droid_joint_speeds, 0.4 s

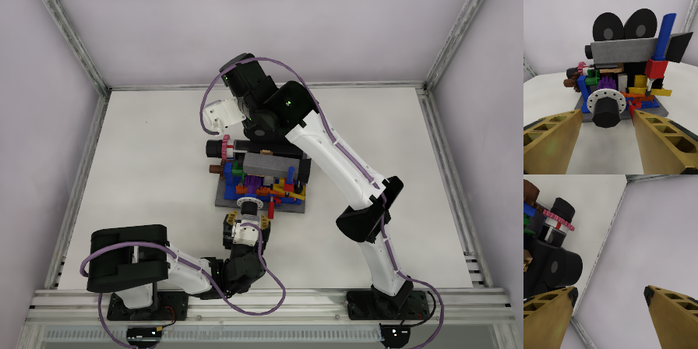R joints 48 122 147 -66 22 -83, 399 52 350, 74 27 -62, 50 39 77, 82. L joints -81 95 23 47 -73 -19, 202 47 113, 98 -12 -13, -13 -99 -9, 63. Camera -159 -4 966, 49 2 -87, 0 -100 -2

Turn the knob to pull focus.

[0.00, 0.01, 0.01, -0.01, 0.00, 0.00, 0.12, -0.01, 0.13, -0.02, 0.11, -0.01, 0.03, 0.32]
